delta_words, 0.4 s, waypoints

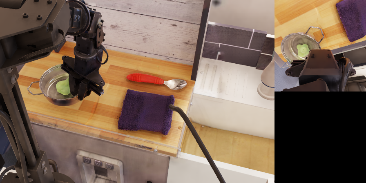R -108 511 457, -17 98 -5, 78 10 -62, 8. Camera 587, 0 75 66, 100 0 0

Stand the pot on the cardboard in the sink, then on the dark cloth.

R right 115 up 2 near 19 ccw 5 tipleft 1 close 8
